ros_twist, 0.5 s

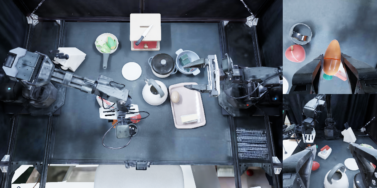R -4 -162 296, 0 100 -1, 100 0 2, 64. L -133 107 120, -21 20 -96, -13 96 23, 33. Camera -291 1 1058, 28 0 -96, 0 -100 0

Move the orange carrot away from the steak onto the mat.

right_twist: {linear: {x: 0.000, y: 0.000, z: 0.000}, angular: {x: 0.00, y: 0.00, z: 0.00}}
right_gripper: {position: 0.064}
left_twist: {linear: {x: -0.117, y: 0.116, z: -0.088}, angular: {x: -0.20, y: 0.05, z: -0.36}}
left_gripper: {position: 0.000}
